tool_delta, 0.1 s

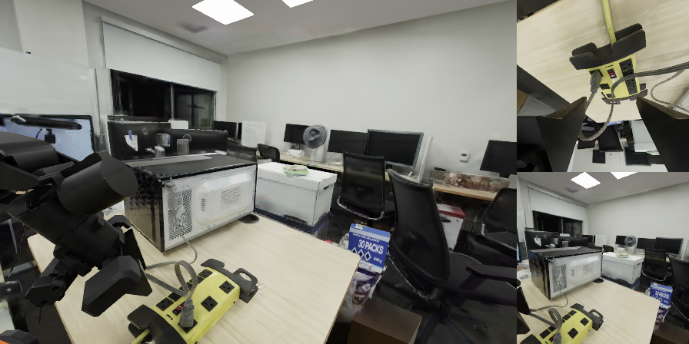R -182 275 304, 45 84 31, -58 1 82, 61. Camera 431, 2 24 97, 100 -7 0

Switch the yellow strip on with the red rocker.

R499500497500500500499
